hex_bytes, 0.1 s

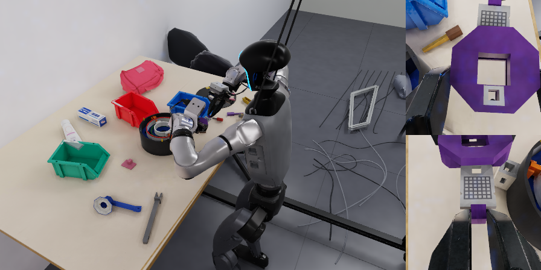R 32 721 996, -52 60 -61, -81 -12 57, 9. L -10 725 933, 37 59 71, 84 11 -53, 52. Camera 881, 0 64 77, 100 0 0

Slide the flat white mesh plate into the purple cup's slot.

8037F3801800800800FFF7F87F77FD8097FD802DCD
